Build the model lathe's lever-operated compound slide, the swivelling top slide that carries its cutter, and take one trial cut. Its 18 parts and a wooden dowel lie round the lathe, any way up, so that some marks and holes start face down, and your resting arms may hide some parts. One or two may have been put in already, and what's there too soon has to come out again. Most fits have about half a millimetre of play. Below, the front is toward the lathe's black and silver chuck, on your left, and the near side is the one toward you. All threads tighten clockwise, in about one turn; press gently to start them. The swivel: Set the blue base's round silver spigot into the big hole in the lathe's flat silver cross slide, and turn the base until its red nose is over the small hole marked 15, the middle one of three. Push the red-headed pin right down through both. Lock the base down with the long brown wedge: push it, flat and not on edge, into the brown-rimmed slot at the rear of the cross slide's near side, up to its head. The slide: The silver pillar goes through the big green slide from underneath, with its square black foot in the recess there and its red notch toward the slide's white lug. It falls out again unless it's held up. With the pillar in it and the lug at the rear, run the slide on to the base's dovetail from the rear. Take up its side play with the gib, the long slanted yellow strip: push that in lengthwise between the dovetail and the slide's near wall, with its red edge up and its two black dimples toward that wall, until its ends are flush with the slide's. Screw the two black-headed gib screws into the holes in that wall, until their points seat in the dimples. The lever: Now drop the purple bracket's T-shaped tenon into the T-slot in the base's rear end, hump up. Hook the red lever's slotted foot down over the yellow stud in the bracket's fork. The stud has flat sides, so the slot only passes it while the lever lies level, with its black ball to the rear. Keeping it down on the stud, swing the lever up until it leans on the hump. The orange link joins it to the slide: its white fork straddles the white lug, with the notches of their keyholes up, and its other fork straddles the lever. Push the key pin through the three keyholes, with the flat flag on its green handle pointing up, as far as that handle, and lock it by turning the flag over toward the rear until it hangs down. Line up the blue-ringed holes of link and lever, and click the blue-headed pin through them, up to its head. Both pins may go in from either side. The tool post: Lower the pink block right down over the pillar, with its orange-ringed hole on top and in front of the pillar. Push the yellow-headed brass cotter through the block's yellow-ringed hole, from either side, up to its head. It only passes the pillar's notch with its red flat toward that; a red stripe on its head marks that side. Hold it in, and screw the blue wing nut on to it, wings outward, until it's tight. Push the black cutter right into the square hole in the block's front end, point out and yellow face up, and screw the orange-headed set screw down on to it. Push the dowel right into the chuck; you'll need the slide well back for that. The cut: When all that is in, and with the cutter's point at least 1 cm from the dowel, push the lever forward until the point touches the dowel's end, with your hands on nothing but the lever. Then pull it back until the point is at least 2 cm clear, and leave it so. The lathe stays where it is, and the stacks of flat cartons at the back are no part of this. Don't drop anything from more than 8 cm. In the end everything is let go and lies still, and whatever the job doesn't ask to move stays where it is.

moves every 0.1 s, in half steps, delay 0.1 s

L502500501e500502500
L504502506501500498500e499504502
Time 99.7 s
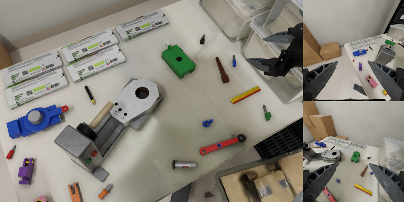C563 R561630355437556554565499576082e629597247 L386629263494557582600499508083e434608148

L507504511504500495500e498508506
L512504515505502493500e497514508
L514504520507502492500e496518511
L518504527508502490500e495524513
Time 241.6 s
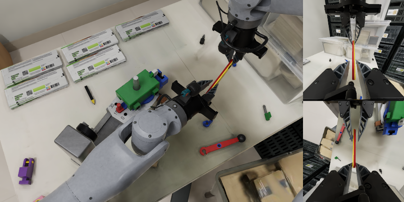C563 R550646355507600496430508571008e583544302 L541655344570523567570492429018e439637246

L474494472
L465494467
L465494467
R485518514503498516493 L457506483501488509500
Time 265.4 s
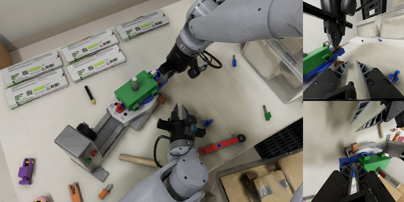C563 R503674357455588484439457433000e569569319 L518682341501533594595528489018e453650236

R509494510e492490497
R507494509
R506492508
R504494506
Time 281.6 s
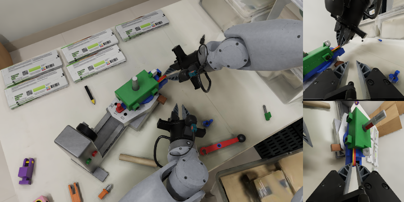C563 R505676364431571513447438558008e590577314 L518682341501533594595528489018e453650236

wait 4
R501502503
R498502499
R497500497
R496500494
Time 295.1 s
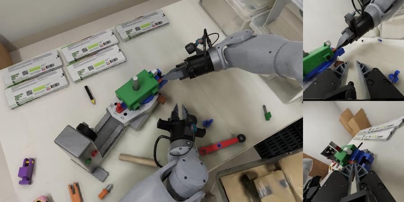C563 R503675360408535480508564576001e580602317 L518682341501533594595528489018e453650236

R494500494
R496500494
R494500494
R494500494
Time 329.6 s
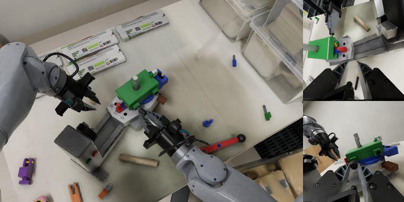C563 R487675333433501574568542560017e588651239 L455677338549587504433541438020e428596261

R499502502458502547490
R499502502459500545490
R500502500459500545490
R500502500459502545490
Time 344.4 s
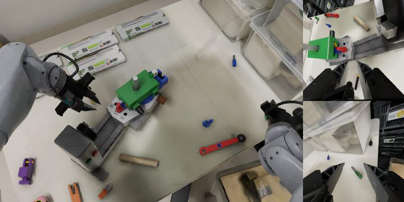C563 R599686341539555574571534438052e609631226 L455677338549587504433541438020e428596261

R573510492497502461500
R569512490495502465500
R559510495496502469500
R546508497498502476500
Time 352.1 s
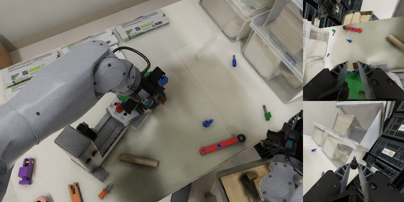C563 R606671329548499588578455456017e612624223 L504666336553584512435550442026e432588264

R468480476500490481490e483496464 L506502500
R467482480498490480490e477500458 L506502500
R457470472502490471490 L507502498
R469482479500494481490 L507502498
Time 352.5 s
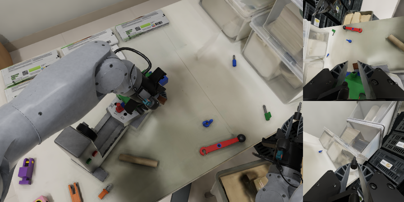C563 R597665325539489591571441462017e610623218 L504666337553584512435550442026e432588265

R462486482500492483490 L507502498
R443476482501486473490e480500472 L507502498
R458488486500490481490e475502468 L507502498
R465494486500494481490 L507502498
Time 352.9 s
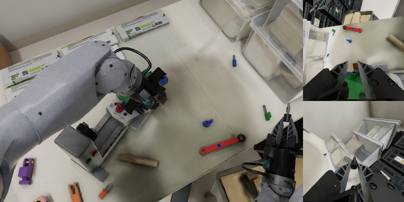C563 R588661321529482594563430467017e609623215 L504666337553584512435550442026e432588265

R442486490502488471490 L507500498
R456494493500492481490
R454496499500490481490e484510490
R436496501502486471490e483514494
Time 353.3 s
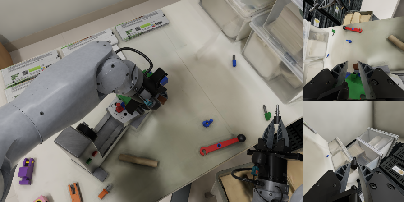C563 R578658320520477595553421470017e607624213 L505667336553584512435550443026e432588265

R462500499500494481490
R456504504500492481490
R436506507502486471490
R453506507502490482490
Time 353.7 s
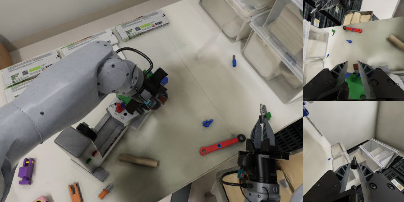C563 R568658320509474596540413472017e605626214 L505667336553584512435550443026e432588265

R454508509502490482490
R437512512502486471490
R454510509501490479490
R454510511501490479490
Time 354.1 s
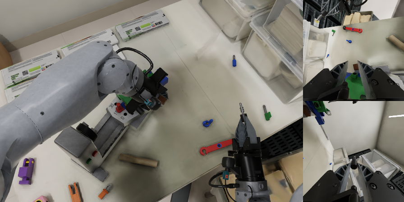C563 R557660322497472596527407474017e605630218 L505667336553584512435550443026e432588265

R438514514502486471490
R456510512502490482490
R456510512503490480490
R440518515502486469490
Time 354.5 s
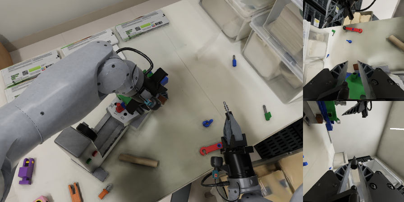C563 R548662324486472595514404474017e606633223 L505667336553584512435550443026e432588265

R457510513500488481490
R457510515500488481490
R439518517502486471490e502514537
R456510512503490480490e498512525
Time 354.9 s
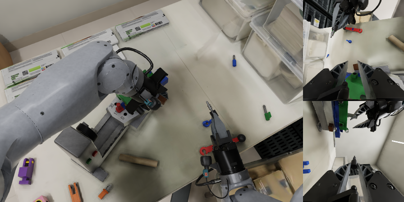C563 R537665327473476593498403474017e607635230 L505667336553584512435550443026e432588265

R459510513503492480490
R441518518502486469490
R457510515503490480490
R461506514503490484490
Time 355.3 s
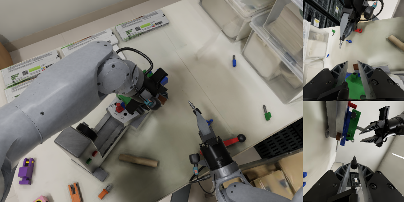C563 R527668330462480590483405472017e607637237 L505667336553584512435550443026e432588265

R456516512502490477490
R457510515503490478490e493510519
R476504509502494488490e491508497
R484504509501498492490
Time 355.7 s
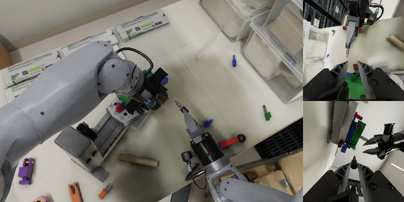C563 R519671332453485587473409469017e607639243 L505667336553584512435550443026e432588265

R480508508500496489490
R478506507501494490490
R482504504501494492490
R484506503500496494490e493506495
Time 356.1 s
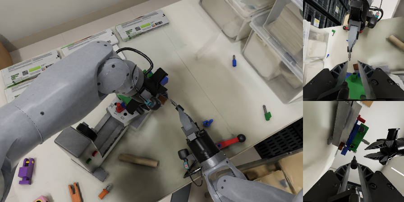C563 R516672334450487586467411468017e606640244 L505667336553584512435550443026e432588265

R487504502500498494490e493506491
R494504504499500496490
R492502504501498496490
R490502505502498494490
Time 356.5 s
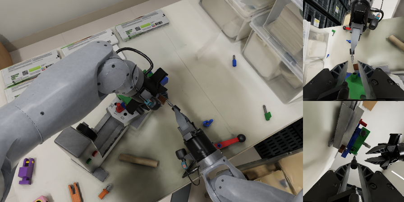C563 R513673334448489585465412467017e605641244 L505667336553584512435550443026e432588265

R490504503500498494490
R494502500
hold
hold
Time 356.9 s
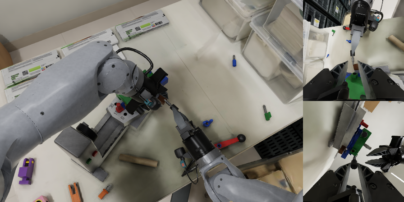C563 R512673335448491585462413467017e605641245 L505667336553584512435550443026e433589265

hold
L507514505501498498500
L513526506
L513530505498496499500
L511524504
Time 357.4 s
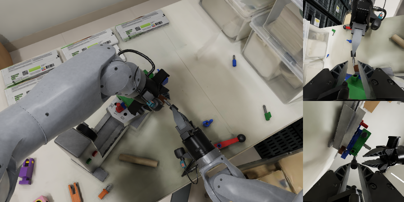C563 R512673335447491584462414467017e605641245 L507669337554583513436550442026e434590266

L509518503
L505516504500498500500
L505512504
L502508501
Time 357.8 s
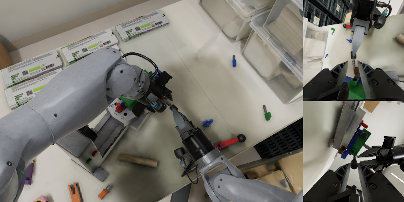C563 R512673335447491584462414467017e605641245 L509673338554583513437550441026e436592267

L502508501
L503510503
L504512501
L504510501
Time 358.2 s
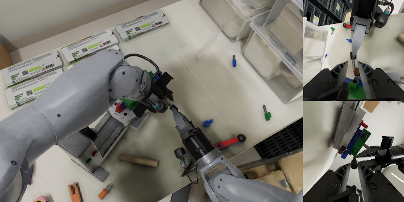C563 R512673335447491584462414467017e605641245 L510674338554583513437550441026e436593267

L501506503500498500474
L499502502500498500474
L498502499500500500487
L499500502500500500491
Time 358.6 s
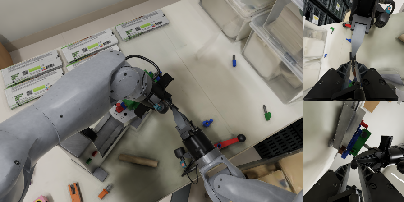C563 R512673335447491585462414467017e605641245 L510675338553583513437550440010e437594268

L499500502500500500491
L499500502500500500491
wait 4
R500500500500500500514
R500500500500500500511
R500500500500500500508
hold
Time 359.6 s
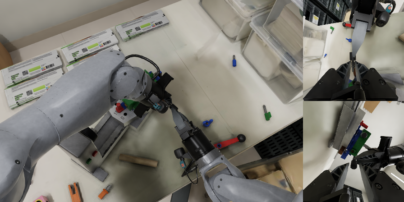C563 R511673334447491584462414467026e605641246 L510675338553583513437550440010e437594268

R502500501497488497500
R502500501492476493500
R508500503491474488500
R508500503491474488500
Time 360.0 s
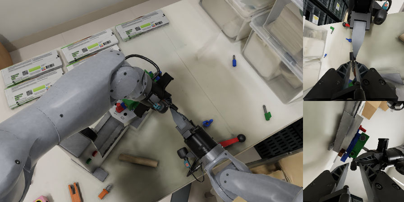C563 R511674334438496578464413466026e609637249 L510675338553583513437550440010e437594268

R508500503496484494500
R507498505
hold
R502502501
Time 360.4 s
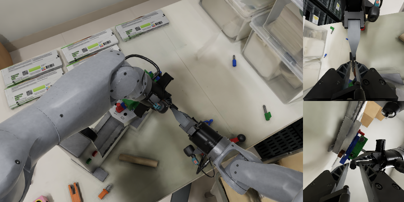C563 R511673334430500572464413465026e614632253 L510675339553583513437550440010e437594268

R504502501
R504502501
R504504501
R504502501
R504502501
R504502501
R503502503
R503502503
hold
R500500506
R499500510499502497500
R498500512
R496498505500500500493
R497498503500498500493
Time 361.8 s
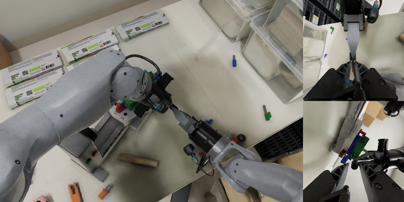C563 R511674335431501572463413466025e614632254 L510675338553583513437550440010e437594268

hold
hold
hold
hold
R502500501500502500479
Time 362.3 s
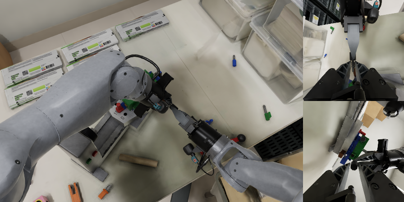C563 R511674335430502572463413466020e614632254 L510675338553583513437550440010e437594268

R502500501500502500479
R502500501500500500484
R502500501500500500484
R502500501500500500484
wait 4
L500500500500500500514
L498500499500500500512
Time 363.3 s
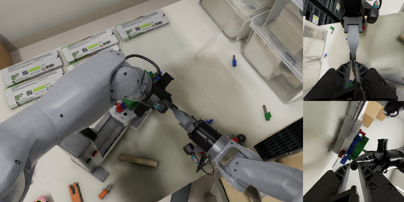C563 R511673335430501571463413466017e614632254 L510675338554583513437550440010e437594268

L498500499500500500509
hold
L488484498
L480470495
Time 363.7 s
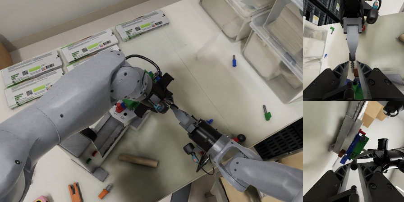C563 R511673336430501572463413466017e614632254 L510675338554583513437550441020e437593267

L470462500
L466460501
R481510517500506500490 L457466515504496501530
R465520534502510501490 L450470527505494504530
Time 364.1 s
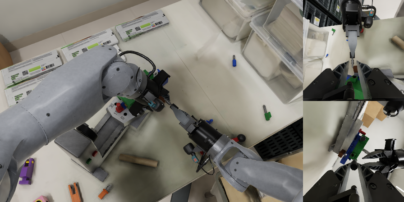C563 R511674336431502572463414466017e613633254 L506669337553584513437550441026e433590266

R470510526503506503490 L462484523503494503517
R487500512 L465484522505496504500
R497498503 L463484521505496504500
L458482523505494504500
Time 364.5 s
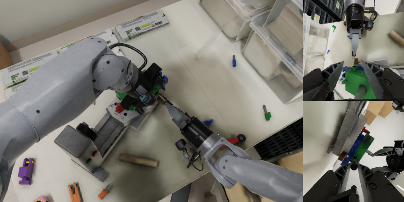C563 R507676340433500575462413467017e608638255 L500665341551584516437550441049e432588265

L471488515
L476490513
L476490513502498501500
L476488515504496501500
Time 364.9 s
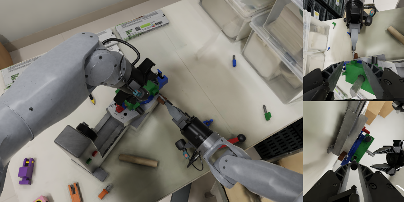C563 R507676340433500575462414467017e608638255 L496663343550585518437550441049e431586264

L479490512
L480492510
L482492509501498503500
L482492510
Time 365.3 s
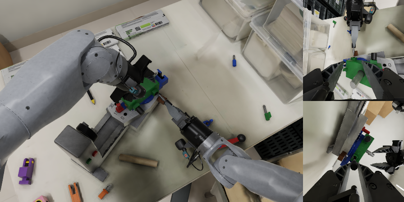C563 R507676340433500575462414467017e608638255 L494662345549585520437550441049e431586264

L483492511502498501500
L487494508
L490494505
L492496504
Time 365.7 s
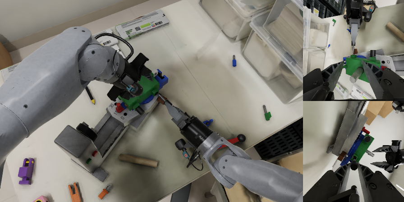C563 R507676340433500575462414466017e608638255 L492662346548585520437550441049e431585264

L492496504
L492496504
L492496504
L492496504
L492496504
L493498502
L496498501
hold
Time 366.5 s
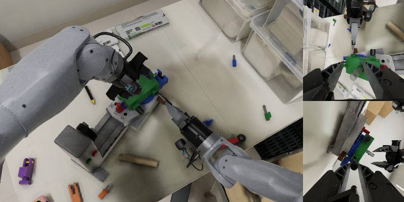C563 R507676340433500575462414467017e608638255 L491661346548585521437550440049e431585264

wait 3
R500502500524500473490
R500502500546500446490
R501500503553500440490
R501496503555498439490
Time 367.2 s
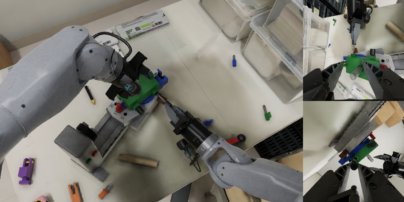C563 R507676340434501575442436450017e609637258 L491661346548585521437550440049e430585264

R499496502555498439490
R501498503555500439490
R502500501555500441490
R502500501555500441490
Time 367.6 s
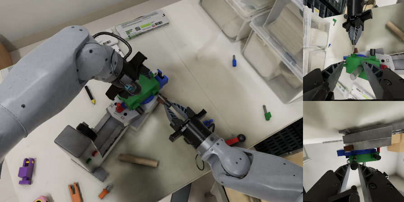C563 R506676340433500575426494433017e609636261 L491661346548585521437550440049e430585264

R501502503529500466490
R498504506505502493490
R496504505
R494502504e498498518
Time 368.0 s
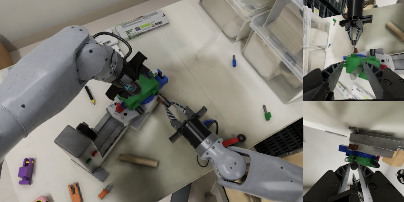C563 R506676340434500575427521435017e609637262 L491661346548585521437550440049e430585264

R493502508e496498524
R489500513
R490500518
R488500515
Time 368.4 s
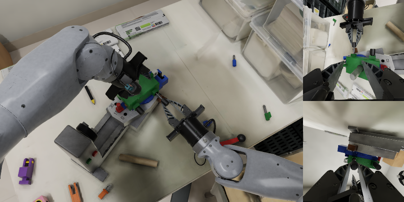C563 R504676342434500575427521435017e608637264 L491661346548585521437550440049e430585264

R493500508
R495500507e497496520
R495502507e498496523
R493500508
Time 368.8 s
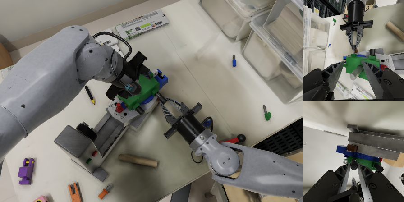C563 R503676344434500575426520436017e607638266 L491661346548585521437550440049e430585264

R495502509
R496502505483500519490
R497502503465500539490
R497502501461500546490
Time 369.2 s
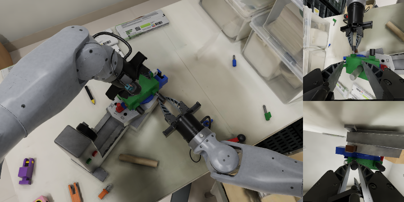C563 R502676345434500575425507434017e606638268 L491661346548585521437550440049e430585264

R498500499461500546490
R498500499461500546490
R498500499459500545490
R498500499459500545490
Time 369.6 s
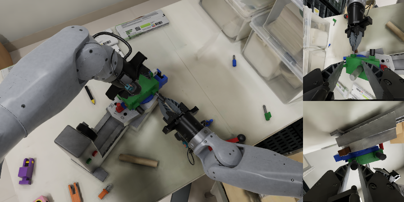C563 R502676345434500575430462439017e606638266 L491661346548585521437550440049e430585264

R498500499461500546490
R498500499461500546490
R500500500459498545490
R500500500458498547490
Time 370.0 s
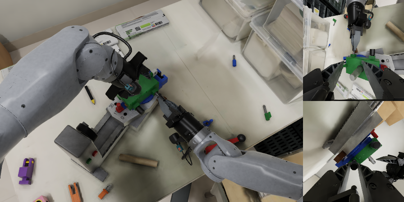C563 R502676345434500575451425457017e605640264 L491661346548585521437550440049e430585264

R500500500458500547490
R500500500459502545490
R500500500458502547490
R500502500458500547490
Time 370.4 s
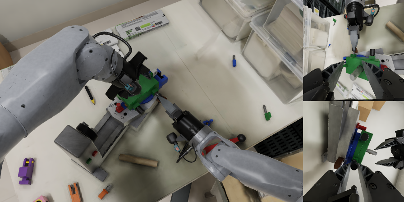C563 R501676345434500575481403483017e604641259 L491661346548585521437550440049e430585264

R501500498458500547490e493508483
R502500501476500526490
R502502501496500505490
hold
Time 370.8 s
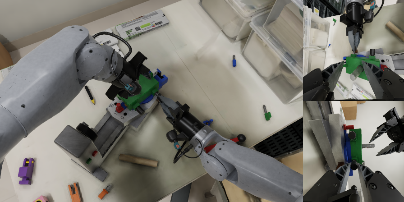C563 R501675345434500575506400505017e603643256 L491661346548585521437550440049e430585264

hold
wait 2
R502500501483500519490
R500500500463500540490
R502500501458502547490
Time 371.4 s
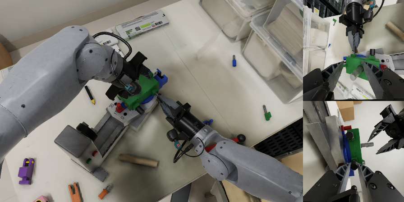C563 R501675345433500575516402514017e603643255 L491661346548585521437550440049e430585264

R502500501459502545490
R503500499459500545490
R503500499459500545490
R503500499459502545490
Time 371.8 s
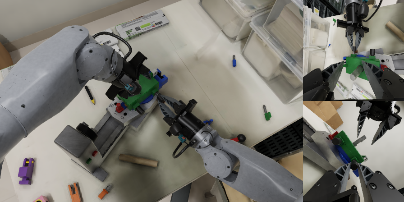C563 R501675345433500575547422542017e600645251 L491661346548585521437550440049e430585264

R502502501459502545490
R502502501461500546490
R502502501461500544490
R502502501462500542490
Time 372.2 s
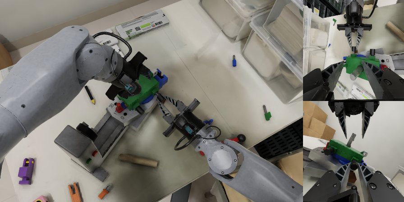C563 R501675345434499575568458560017e598647248 L491661346548585521437550440049e430585264

R500502500462500542490
R500502500461500544490
R501502498461500544490
R503502499462500542490
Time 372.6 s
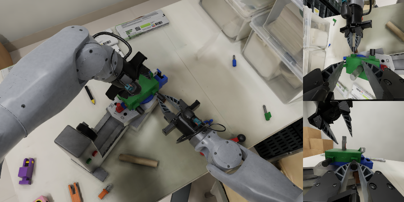C563 R501675346434499575575501566017e596648246 L491661346548585521437550440049e430585264

R503502499462500542490
R500502500461500544490
R500502500461500544490
R501502498461500544490
